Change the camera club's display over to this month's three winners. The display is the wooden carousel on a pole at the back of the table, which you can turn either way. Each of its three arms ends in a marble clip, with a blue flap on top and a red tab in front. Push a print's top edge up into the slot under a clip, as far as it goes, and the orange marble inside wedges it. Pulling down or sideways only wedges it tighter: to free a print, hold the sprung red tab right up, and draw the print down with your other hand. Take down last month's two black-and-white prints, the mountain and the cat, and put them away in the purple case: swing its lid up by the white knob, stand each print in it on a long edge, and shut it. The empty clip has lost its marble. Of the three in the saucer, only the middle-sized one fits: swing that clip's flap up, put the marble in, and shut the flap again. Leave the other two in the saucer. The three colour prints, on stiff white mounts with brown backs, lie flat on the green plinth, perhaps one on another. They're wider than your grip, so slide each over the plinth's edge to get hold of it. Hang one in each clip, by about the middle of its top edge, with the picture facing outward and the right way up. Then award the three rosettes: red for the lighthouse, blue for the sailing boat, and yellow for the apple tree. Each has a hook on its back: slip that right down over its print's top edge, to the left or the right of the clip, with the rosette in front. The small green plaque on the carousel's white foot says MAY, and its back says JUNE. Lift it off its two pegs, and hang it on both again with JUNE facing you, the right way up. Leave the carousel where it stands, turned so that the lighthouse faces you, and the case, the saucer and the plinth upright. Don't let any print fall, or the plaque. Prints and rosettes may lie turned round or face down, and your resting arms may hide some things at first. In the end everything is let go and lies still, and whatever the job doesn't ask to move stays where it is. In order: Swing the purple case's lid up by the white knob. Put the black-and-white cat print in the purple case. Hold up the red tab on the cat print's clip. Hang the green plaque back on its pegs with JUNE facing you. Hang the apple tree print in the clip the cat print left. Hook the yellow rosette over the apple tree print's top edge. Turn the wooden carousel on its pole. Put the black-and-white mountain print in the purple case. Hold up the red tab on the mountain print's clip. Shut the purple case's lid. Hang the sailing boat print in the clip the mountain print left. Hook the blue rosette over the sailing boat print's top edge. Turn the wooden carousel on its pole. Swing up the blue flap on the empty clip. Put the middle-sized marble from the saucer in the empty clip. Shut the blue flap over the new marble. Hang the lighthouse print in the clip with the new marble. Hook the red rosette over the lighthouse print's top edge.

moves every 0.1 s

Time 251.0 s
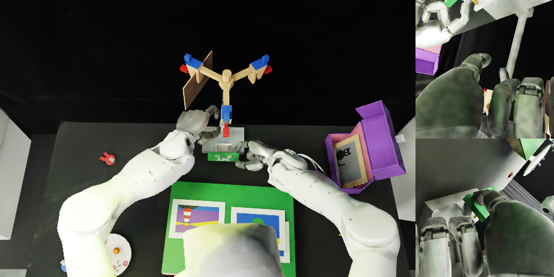C563 R523798377429570496487482402008e594725294 L508770397554577533483472594026e430713303

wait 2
R500502503
R500503506
R499501504500501500494
R499501504
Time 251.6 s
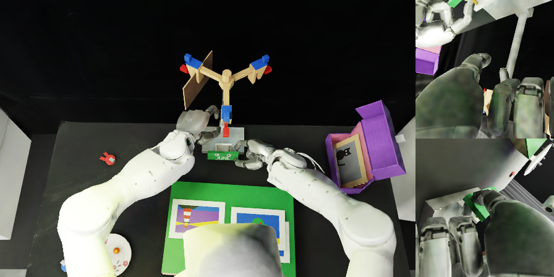C563 R523799379429570497487482403008e593726294 L508770397554577533483472594026e430713303

R501502506
R500501504
R500501504
R500501504
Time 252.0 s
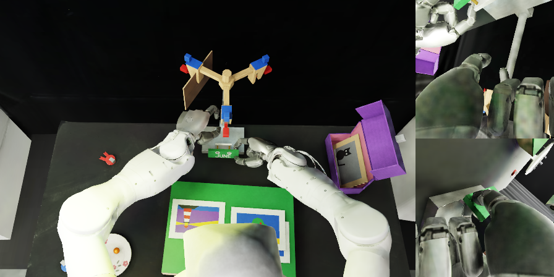C563 R523799381429570497486482403008e590726295 L508770397554577533483472594026e430713303

R499501503
R499501503
R500500502
R500500502501500500494
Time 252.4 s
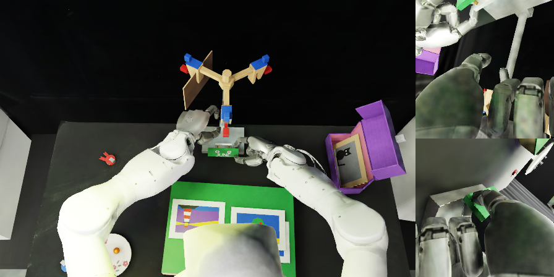C563 R523799382429570497486482403008e589727295 L508770397554577533483472594026e430713303

R500500503502500500494
R500501503503500500494
R500501503
R500501502502500500494
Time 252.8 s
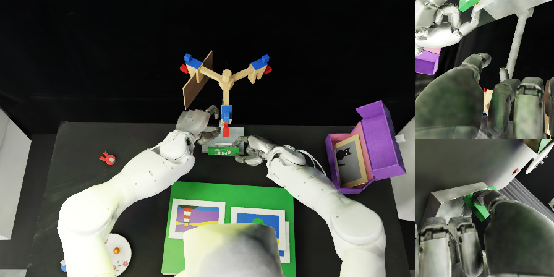C563 R523800384429570500486486402008e588728295 L508770397554577533483472594026e430713303

R500500502503500500494
R500501503
R500501504502500500494
R500501503503499500494
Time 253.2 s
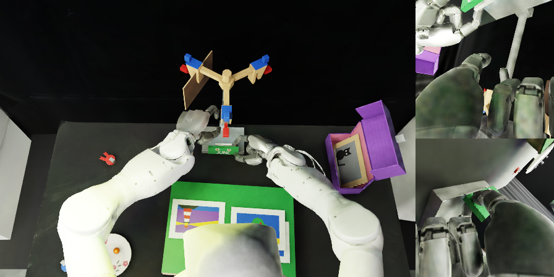C563 R524800385429570502486489402008e587728295 L508770397554577533483472594026e430713303

R500500502
hold
hold
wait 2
R500500501501500500521
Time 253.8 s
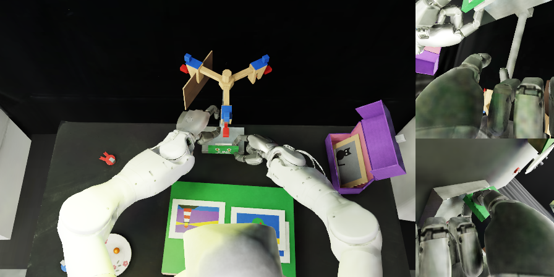C563 R523800385429570502487490401008e586729295 L508770397554577533483472594026e430713303

R500500501501500500521
R500500500500500500515
hold
hold
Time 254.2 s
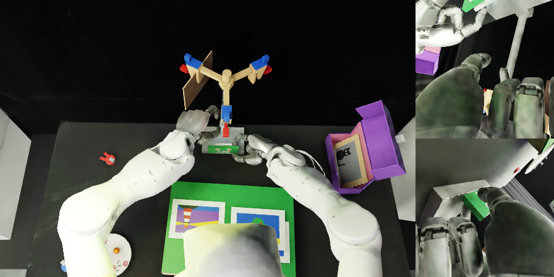C563 R523800385429570503487491401024e587728295 L508770397554577533483472594026e430713303

hold
R514490502e512490500
R540471504e531473499
R547467503499500500500e534471497
R525484501e517486497
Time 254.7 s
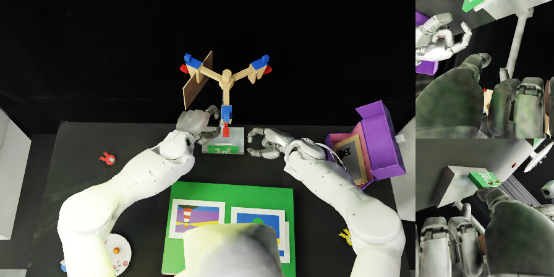C563 R537790386429570502487490401024e596720295 L508770397554577533483472594026e430713303

R504497500
hold
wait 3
R496499496501497499500e501498500
R486497485503490496500e503493501
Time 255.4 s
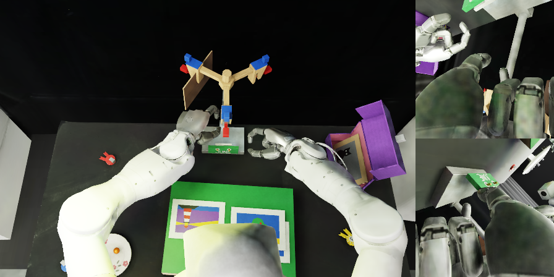C563 R535790384430571499492491401024e597719295 L508770397554577533483472594026e430713303

R477494470504481493500e505485502
R473493455506472490500e507479502
R475495442507467487500e509475501
R482498432506465486500e510473500
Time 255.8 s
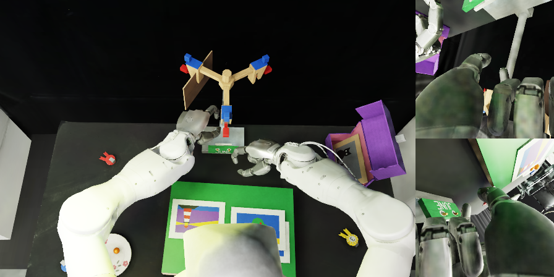C563 R524788362448583479535497406024e600710295 L508770397554577533483472594026e430713303

R492501426505464486500e509472499
R503503426504464486500e509472497
R511503431503468488500e508475496
R514502440502473490500e508479495
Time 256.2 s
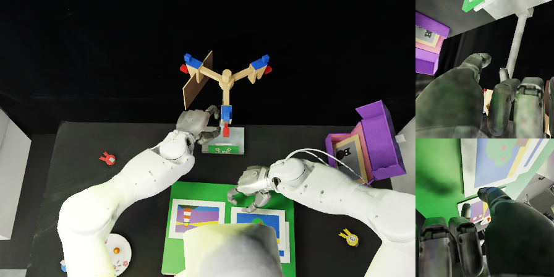C563 R525789330481592464576491435024e603699294 L508770397554577533483472594026e430713303

R514501456502480493500e506484496
R510500475501489496500e504490497
R504499492500496499500e501497499
hold
